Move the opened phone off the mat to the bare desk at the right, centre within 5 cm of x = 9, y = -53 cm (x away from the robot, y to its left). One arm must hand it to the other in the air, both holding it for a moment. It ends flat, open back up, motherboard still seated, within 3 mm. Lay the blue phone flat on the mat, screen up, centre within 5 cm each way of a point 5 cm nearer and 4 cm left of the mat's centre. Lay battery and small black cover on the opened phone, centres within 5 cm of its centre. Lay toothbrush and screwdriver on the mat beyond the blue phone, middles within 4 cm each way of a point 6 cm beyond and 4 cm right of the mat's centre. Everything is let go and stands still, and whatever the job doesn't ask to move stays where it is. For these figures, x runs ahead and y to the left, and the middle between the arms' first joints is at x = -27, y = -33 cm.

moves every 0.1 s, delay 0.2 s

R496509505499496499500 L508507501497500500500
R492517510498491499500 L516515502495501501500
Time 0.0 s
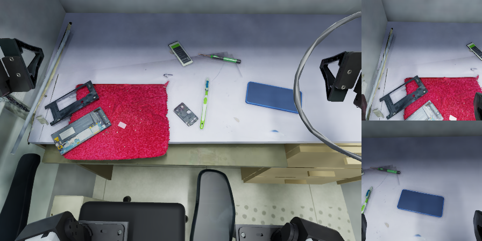C566 R571570308499560580600501501098 L434569312503558582600497499098

R485533521496483497489 L531529504489501501491
R477540530497476496489 L537540504486500501491
R470548538497469495484 L542548505482498502488
R467551542498465494490 L542553506481495503492
R466547545500464494486 L543554507480494504489
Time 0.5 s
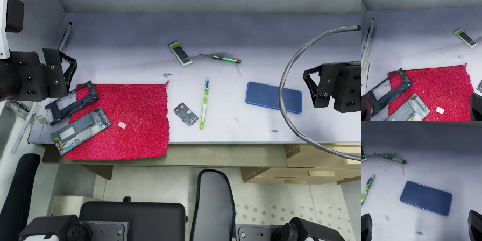C566 R567583312488567573599501515086 L448578313509566574599498490088

R465543546502463494491 L543554507481493504493
R467536546503465495488 L543551508481493504489
R470529546503467496492 L545548509482494503492
R474514549505470497490 L548540512483495503489
R475506550506473498494 L551530515484495502492
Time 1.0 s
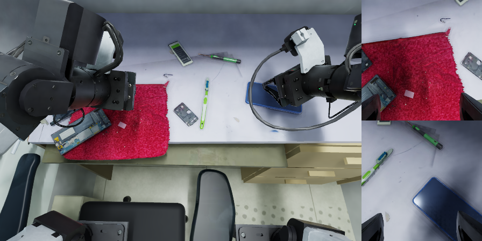C566 R556609327465577553585502553065 L470602314507586551599500486071

R475506547504474498492 L554523517484496501489
R475510542501475499494 L554523515483497502492
R475514538498476499491 L554525512481498502489
R475517534496476499494 L554527508478499502492
R474519531494476499492 L552528504477500503489
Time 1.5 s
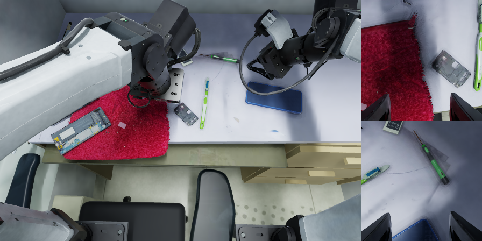C566 R550616348454578542564496576052 L493616321503595530599501486053

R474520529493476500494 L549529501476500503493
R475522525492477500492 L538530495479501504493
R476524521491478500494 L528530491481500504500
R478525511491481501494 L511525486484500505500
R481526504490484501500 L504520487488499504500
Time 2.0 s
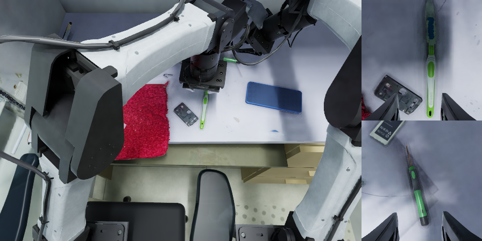C566 R543623367449581528542495591039 L517628329503599510599499483039

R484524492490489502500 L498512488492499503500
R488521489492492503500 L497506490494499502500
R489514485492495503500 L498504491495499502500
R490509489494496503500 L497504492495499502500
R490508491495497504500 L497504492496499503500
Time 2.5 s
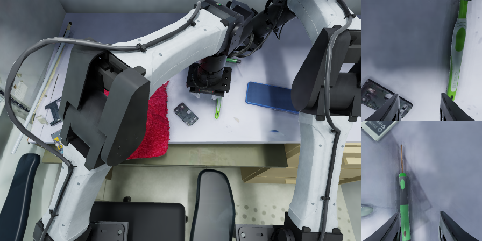C566 R540631373448584517529498596036 L519633328501600502599499483038

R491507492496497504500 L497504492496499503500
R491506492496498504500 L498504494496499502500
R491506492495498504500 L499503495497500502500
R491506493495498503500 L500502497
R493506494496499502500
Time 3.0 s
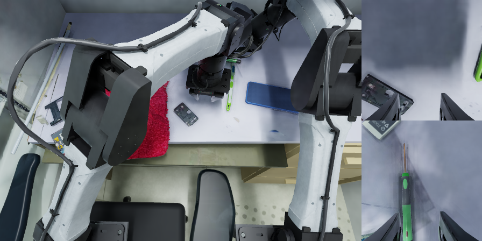C566 R540631372447583516527499596036 L518634326500600499599500484038

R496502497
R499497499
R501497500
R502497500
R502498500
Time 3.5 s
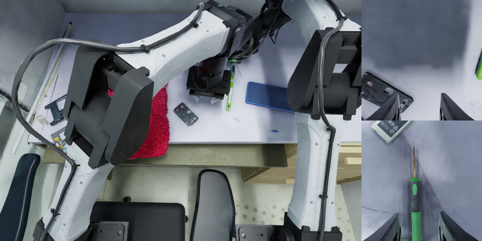C566 R537633370445583512526503597036 L518634325499600498599501484038

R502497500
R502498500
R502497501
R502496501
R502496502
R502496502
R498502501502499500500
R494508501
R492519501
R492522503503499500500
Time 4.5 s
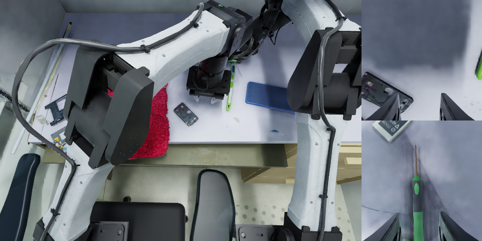C566 R537635369445583510526505596036 L518634325499600498599501484038

R492516505504499500500
R493509507505499500500
R495501508505499500500
R496500506503499499500
R496499503
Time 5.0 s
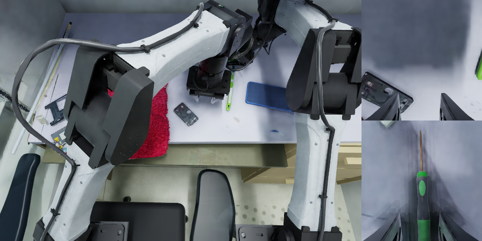C566 R536642369445583510525505597035 L518634325499600498599501484038

R496499503
R496499503
R496499504
R497500503
R499500503
R501502501500501499470
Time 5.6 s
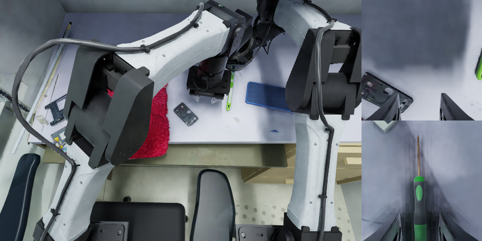C566 R535642369444582511524504597035 L518634325499600498599501484038

R502502501500501500470
R502503500500501500486
R501503499
R502503499
R501503498
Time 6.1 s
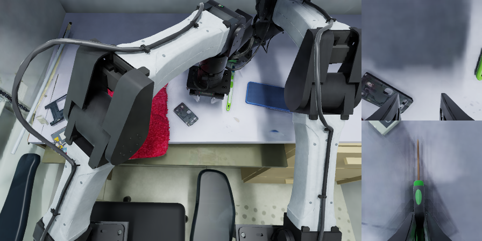C566 R535641370445583512524502597010 L519634325499600498599501484038

R501492498
R501480498
R501469498
R501458500
R501464500
R501476498
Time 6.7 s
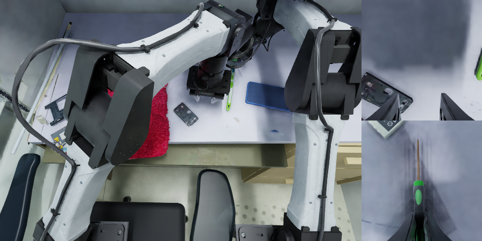C566 R535638370445583512525503597010 L519634325499600498599501484038

R501486495
R501487497
R501487500
R501487501
R501487501
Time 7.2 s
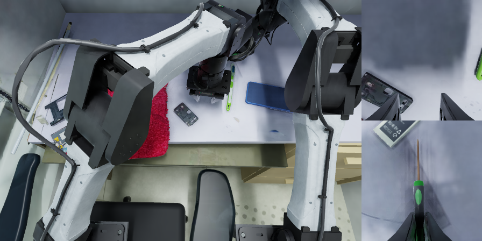C566 R535634370445583511525504597010 L519634325499600498599501484038

R501489501
R500492501
R500494501
R500497501
hold
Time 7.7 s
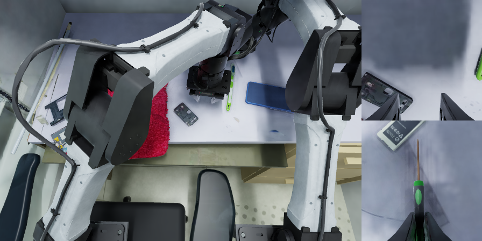C566 R535631370445583512525503597010 L519634325499600498599501484038

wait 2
R507500498500501500490 L507500505504500499500
R514500494500503500490 L514500510508500498500
R530500487500506500490 L528499518516500497500
R544503482500509500490 L538499525523500496500
R552504483501511500490 L544499531527500496500
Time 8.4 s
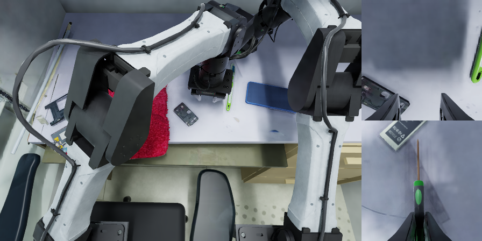C566 R536630368445583512526504597010 L521634327500600501599500483038

R554505484502511500490 L546498536529499496500
R541506488503508500490 L537498535526498496500
R529507491502505500490 L529496532523497497500
R514507496 L516495524517497498500
R503508498 L508494518512497498500
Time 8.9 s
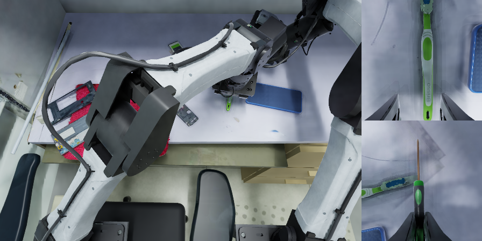C566 R557629360448583520541504591010 L537636334506596527598500479038

R499508498 L503494513508497499500
R498508497 L500496509505497500500
R498507497 L499497506504498500500
R498507497 L499497506504498500500
R498506498 L500498505503498500500
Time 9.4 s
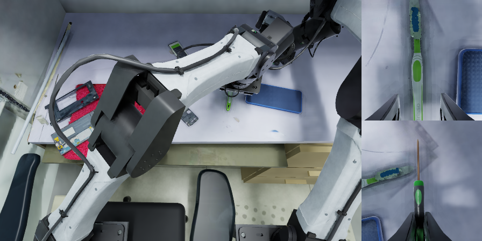C566 R559629360448583522542503591010 L540635338507593536598500480038

R499504499 L499499502
R499503499
R499503499
R499502499
hold
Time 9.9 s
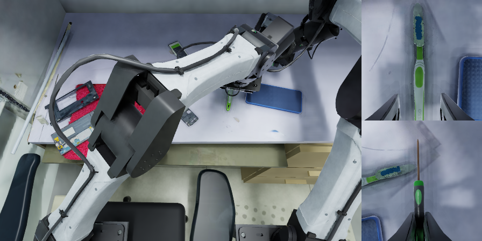C566 R559630360448583521541503591010 L540634340506592539598501483038

hold
hold
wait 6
L500506500
L500513500
L500523500500501500500
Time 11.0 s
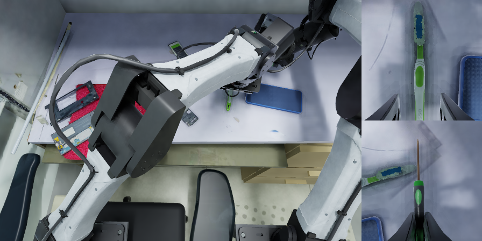C566 R559630360448583521541503591010 L540635340506592539598501483038

L501528502
L503522503
L504516504
L504510504
L503508503
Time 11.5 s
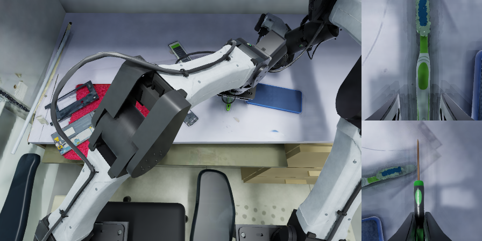C566 R559630360448583521541503591010 L539642339505592539598502483038

L501508502
L501508501
L500509500
L500509500
L500508500
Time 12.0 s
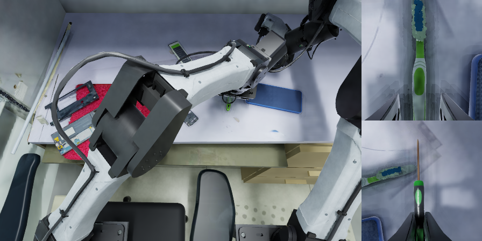C566 R559630360448583521541503591010 L540642340507591540598500483038

L500505500
L500501500500501500468
L500501500500501500468
L499502500499501500487
hold
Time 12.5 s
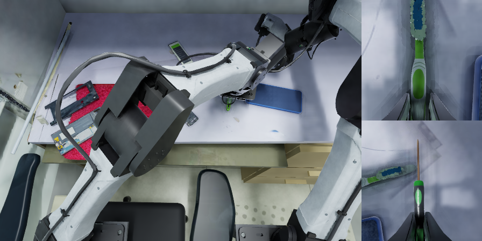C566 R559630360448583521541503591010 L540644340506592540598501482016

L499501499499501500495
L500501499499501500495
L499496497
L498491495
L494479487
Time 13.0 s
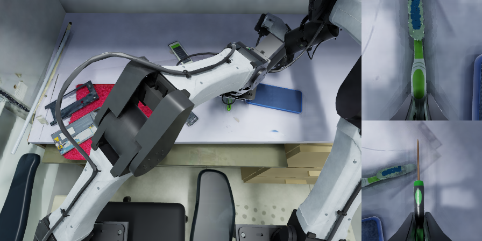C566 R559630360448583521541503591010 L540644340507592540598501481011

L489467480
L488462477
L492457480
L499461489503499497490
L501468495503499496490
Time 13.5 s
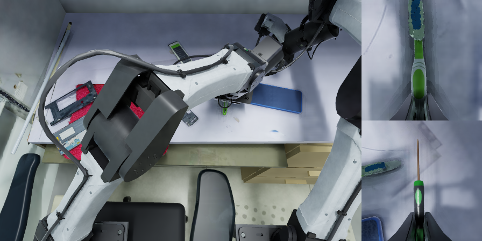C566 R559630360448583521541503591010 L536642335504593537598504480011

L501475498503498496490
L500478499502498497490
L501476500503498496490
L502475501503498496490
L502476501503498496490
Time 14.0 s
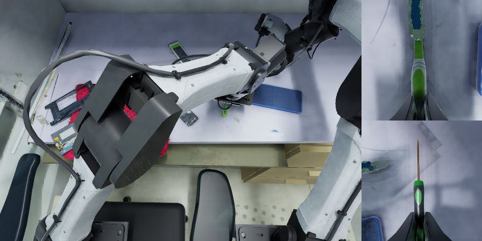C566 R559630360448583521541503591010 L535639332504593536598504479011

L502483501502499497490
L501492500
hold
L501502500
L501502500
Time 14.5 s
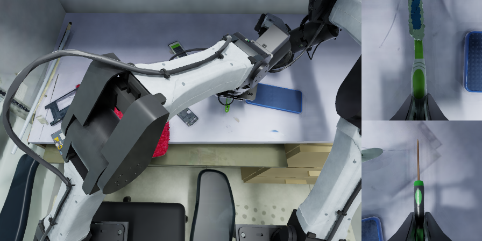C566 R559630360448583521541503591010 L536632333507592539598500481011

L501502501
L501502501
L501502501
L501502501
L501502501
L501501501
L501501501
L488501502500507500490
L474501502500515500490
L454500501500527500490
L440492507501535499490
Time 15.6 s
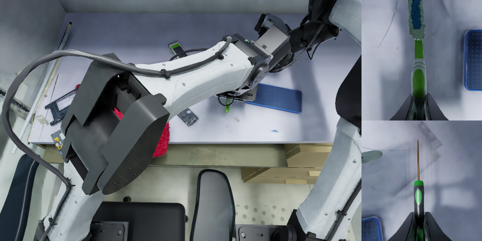C566 R559630360448583521541503591010 L535634332508592538598501478011

L435484512504543496490
L437483511505549495490
L438488506504554495490
L439492501503558496490
L438495497503560496490
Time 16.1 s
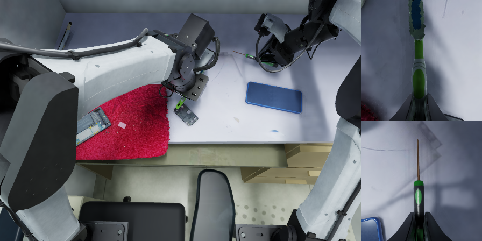C566 R559630360448583521541503591010 L505633335519594529583500444011

L436497490501560497490
L439499485500558496490
L445499487500556496490
L460510486498548495490
L472521481496540496490
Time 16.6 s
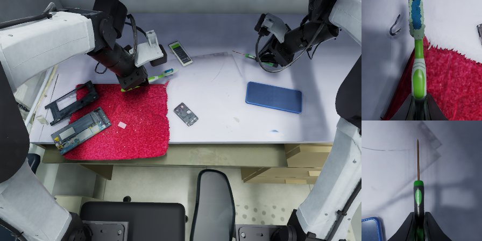C566 R559630360448583521541503591010 L475630340534593515538502408011

L488525478495528495490
L500524480495519494490
L505517486497511494490
L506515487496507494490
L506513488496504495490
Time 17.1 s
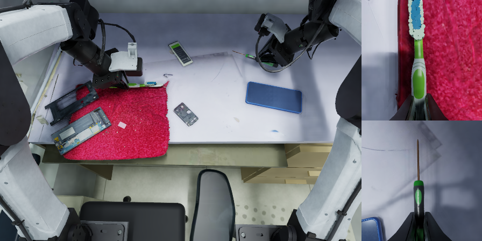C566 R559630360448583521541503591010 L463636339536593503502502400011

L506512488495503495490
L506511488495502495490
L505510488494501495490
L505510488494501495490
L505510487494501495490
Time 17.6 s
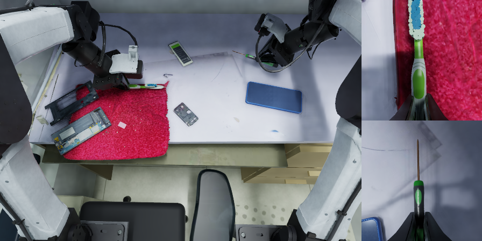C566 R559631360448583521541503591010 L463637339537593503499503400011

L505508488495501496523
L503505491496501497523
L502500496498500498518
L500500498
hold
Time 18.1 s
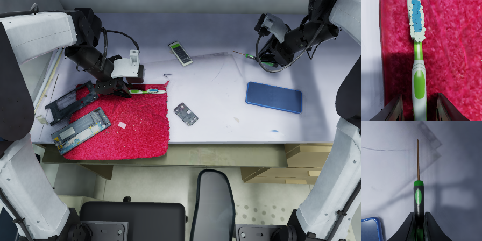C566 R559631360448583521541503591010 L465639337540591498497499400033

hold
hold
hold
hold
hold
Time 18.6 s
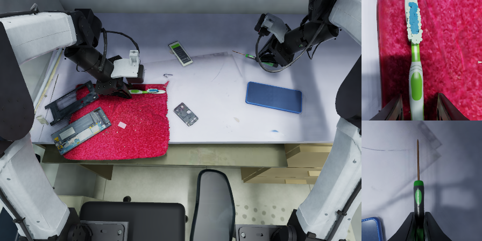C566 R559631360448583521541503591010 L465639336541591497497498400033

hold
R491500497500499500491 L499489500
R482500493500498500491 L500478500
R463499486500495500491 L498473500
R447496479500493500491 L497470502502498502500
R434486476503491499491 L488470493502492506512
R429478478506491499491 L480467485501486510512
R429478479506492499491 L465469472499477517524
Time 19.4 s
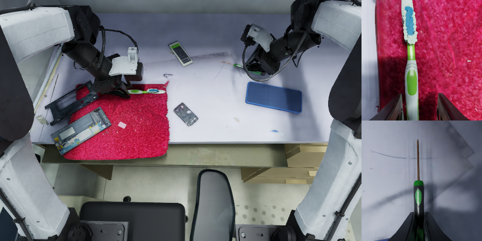C566 R551635355446583515537508593010 L465637335541591494498495400033

R430482479506492499491 L453476462497469523519
R431487477504493499491 L445486455494463526528
R432488476504493499491 L442492455494461528519
R432487477504494499491 L448497463495465526519
R431486477504494499491 L454500470497469524511
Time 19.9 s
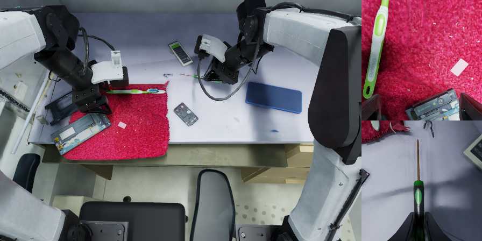C566 R520632344444582507521506598010 L454629323527596499523492403072

R431485477504494499491 L467502483499478518507
R432486477504494500491 L477503492501485514500
R438488481505495500491 L485499501504491510500
R444492487505496501491 L489496505505495507500
R459503494504499500491 L492494506505497506500
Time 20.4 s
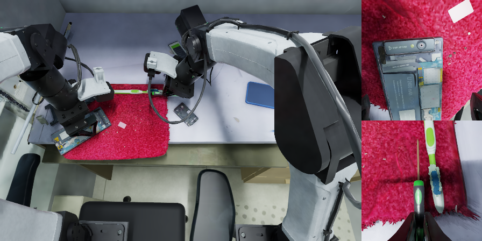C566 R487632330445583497505507600010 L440631309505600494556492417092

R471514498503500499491 L493493506505497505500
R487521502 L493493506505498505500
R494520505502502499491 L493493506505498505500
R497512506503502500491 L495493505505498504500
R499509504503502500491 L497495504503499502500
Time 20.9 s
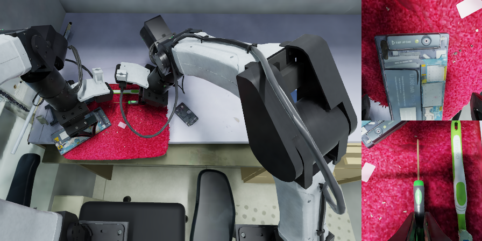C566 R473634325445583495499505600010 L438631309502600494558494419092

R500507502 L499498502
R501507501
R501506500
R501506500
R502506499
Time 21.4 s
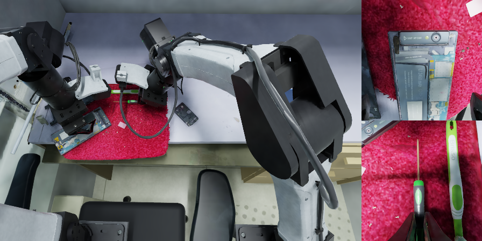C566 R473636326444582497500504600010 L437630310499600498559499419092

R501505500
R501504499501501499523
R500501500501500499523
R499500500501500500518
hold
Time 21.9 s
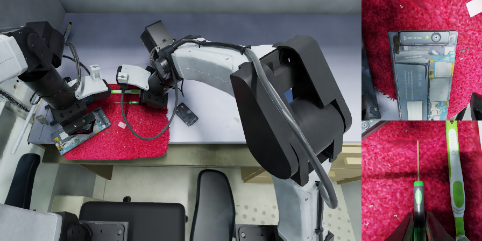C566 R473638327444583498501503600022 L437630310499600498559499419092

hold
hold
hold
hold
hold
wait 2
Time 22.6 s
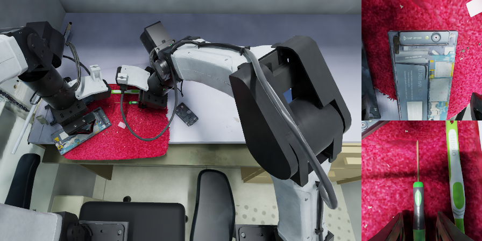C566 R473638327444583499501502600031 L437630310499600498559499419092

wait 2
R500488499
R500477499
R502473500
R501468502
R511465505502501500505
R523465506502502499505
